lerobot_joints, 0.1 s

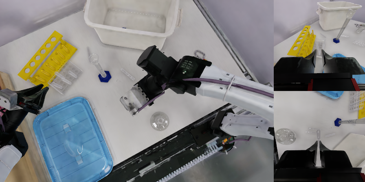R joints 31 82 60 -43 -24 -67, 256 -101 122, 13 57 -81, 95 16 26, 6. L joints 8 106 47 48 62 10, 435 216 122, 58 -81 -10, -81 -58 2, 23. Camera 141 -27 741, 19 -9 -98, -47 -88 -1
{"right_j1.pos": 31.4, "right_j2.pos": 81.6, "right_j3.pos": 60.3, "right_j4.pos": -42.7, "right_j5.pos": -24.5, "right_j6.pos": -67.2, "right_grip.pos": 7, "left_j1.pos": 7.6, "left_j2.pos": 106.4, "left_j3.pos": 46.7, "left_j4.pos": 47.8, "left_j5.pos": 61.7, "left_j6.pos": 9.5, "left_grip.pos": 28}

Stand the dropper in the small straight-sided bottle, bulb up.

{"right_j1.pos": 22.2, "right_j2.pos": 72.0, "right_j3.pos": 55.3, "right_j4.pos": -35.4, "right_j5.pos": -33.9, "right_j6.pos": -59.2, "right_grip.pos": 0, "left_j1.pos": 7.6, "left_j2.pos": 106.4, "left_j3.pos": 46.7, "left_j4.pos": 47.8, "left_j5.pos": 61.7, "left_j6.pos": 9.5, "left_grip.pos": 28}
